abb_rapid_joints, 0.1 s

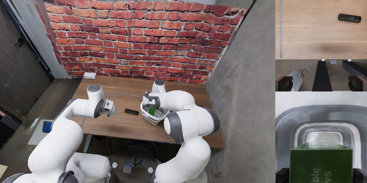R joints 5 11 8 -129 -2 140 92, 528 -134 188, 0 0 -100, -54 -84 0, 77. L joints 0 -39 0 -160 1 121 45, 327 250 309, 0 2 -100, -2 -100 -2, 78. Camera -117 -15 1120, 64 3 -77, 8 -100 3
T_ROB_R: MoveAbsJ [4.9,11.3,7.5,-128.7,-2.3,139.8,91.6], vmax, fine, tool0;
T_ROB_R: g_MoveTo 77.0;
T_ROB_L: MoveAbsJ [-0.1,-38.8,-0.4,-159.6,1.0,120.8,45.4], vmax, fine, tool0;
T_ROB_L: g_MoveTo 78.0;

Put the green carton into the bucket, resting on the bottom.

T_ROB_R: MoveAbsJ [4.9,7.7,7.6,-127.6,-1.4,135.0,91.0], vmax, fine, tool0;
T_ROB_R: g_MoveTo 77.6;
